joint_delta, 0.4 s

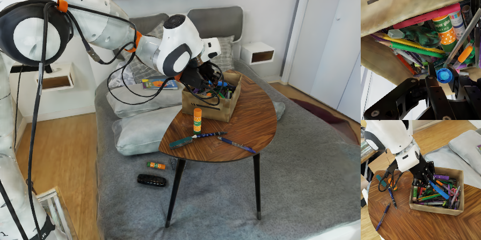R joints 4 16 4 -109 3 164 -3, 755 102 119, 59 10 -80, -17 99 0, 17. Camera 146 -535 557, 46 67 -58, 81 -58 -2

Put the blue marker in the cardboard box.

R500501500500500500500525
